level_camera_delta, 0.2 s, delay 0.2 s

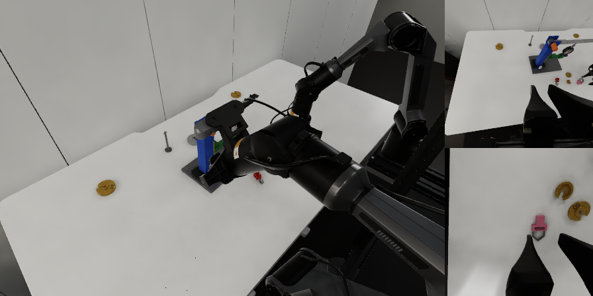R 247 637 671, -1 100 -1, -93 0 36, 46. L -4 396 362, -40 76 51, 76 -4 65, 28. Camera 686, 0 69 72, 100 0 0

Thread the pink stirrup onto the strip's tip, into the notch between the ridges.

R500518500499500500501 L500500500500500500501
